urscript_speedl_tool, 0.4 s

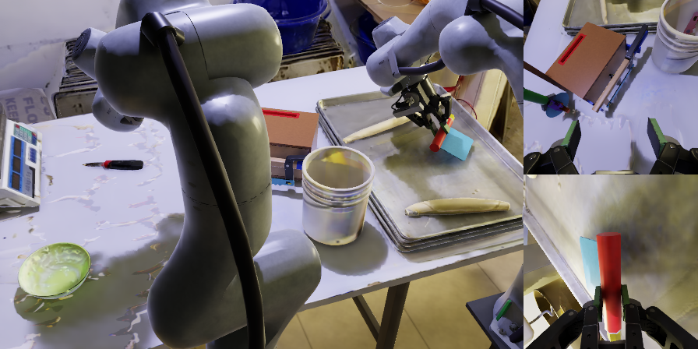R 494 884 1249, 53 80 -27, -70 59 40, 27. L -141 709 1047, 59 73 35, 38 13 -92, 87. Camera 966, -1 64 77, 100 1 0

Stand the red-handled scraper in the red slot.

speedl(in_tool([0.088, 0.063, -0.250, -0.47, -0.27, 0.75]), a=5) # right
rq_move(255) # right
speedl(in_tool([0.000, 0.000, 0.000, 0.00, 0.00, 0.00]), a=5) # left
rq_move(0) # left
